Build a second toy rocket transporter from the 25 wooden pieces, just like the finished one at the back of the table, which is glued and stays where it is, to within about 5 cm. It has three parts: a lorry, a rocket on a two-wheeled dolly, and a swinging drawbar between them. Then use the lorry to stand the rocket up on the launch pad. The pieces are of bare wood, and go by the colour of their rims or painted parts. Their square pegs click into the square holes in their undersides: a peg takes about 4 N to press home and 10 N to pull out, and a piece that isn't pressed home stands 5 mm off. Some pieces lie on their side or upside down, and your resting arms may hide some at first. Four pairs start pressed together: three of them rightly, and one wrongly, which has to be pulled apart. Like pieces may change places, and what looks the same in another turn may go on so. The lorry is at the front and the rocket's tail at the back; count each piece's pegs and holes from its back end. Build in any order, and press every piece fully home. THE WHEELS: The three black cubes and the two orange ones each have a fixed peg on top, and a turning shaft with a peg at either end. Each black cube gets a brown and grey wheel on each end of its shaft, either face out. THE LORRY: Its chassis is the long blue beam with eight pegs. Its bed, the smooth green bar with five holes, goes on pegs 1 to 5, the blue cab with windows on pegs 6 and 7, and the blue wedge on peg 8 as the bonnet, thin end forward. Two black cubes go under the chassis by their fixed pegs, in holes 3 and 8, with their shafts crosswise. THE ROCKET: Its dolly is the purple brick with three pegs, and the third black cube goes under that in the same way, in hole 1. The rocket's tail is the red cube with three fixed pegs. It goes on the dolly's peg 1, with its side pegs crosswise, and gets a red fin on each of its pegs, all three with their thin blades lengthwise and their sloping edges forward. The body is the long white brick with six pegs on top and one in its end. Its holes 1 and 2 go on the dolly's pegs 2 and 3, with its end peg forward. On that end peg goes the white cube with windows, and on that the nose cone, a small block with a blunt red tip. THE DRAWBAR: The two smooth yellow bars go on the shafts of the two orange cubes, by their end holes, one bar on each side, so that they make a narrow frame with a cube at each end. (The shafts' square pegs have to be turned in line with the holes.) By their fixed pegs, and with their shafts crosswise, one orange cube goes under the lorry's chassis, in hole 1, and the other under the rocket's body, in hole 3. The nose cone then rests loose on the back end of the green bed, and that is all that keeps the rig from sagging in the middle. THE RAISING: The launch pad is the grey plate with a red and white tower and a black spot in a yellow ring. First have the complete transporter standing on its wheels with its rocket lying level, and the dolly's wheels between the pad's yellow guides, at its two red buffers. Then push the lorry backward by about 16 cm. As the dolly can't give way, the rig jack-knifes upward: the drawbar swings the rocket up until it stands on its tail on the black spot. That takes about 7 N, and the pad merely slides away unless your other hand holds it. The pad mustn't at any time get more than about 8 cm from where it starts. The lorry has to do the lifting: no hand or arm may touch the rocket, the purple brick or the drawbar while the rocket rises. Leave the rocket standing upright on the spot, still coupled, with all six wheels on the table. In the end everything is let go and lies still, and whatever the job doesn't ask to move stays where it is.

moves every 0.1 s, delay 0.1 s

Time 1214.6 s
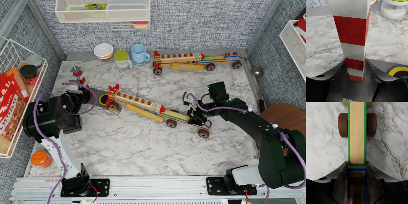C558 R538696350432569523532500595032 L407696398509505599600501491030

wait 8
R497501500
R494501501
R492501502
R488500503500501500490
R485500505
R482500506
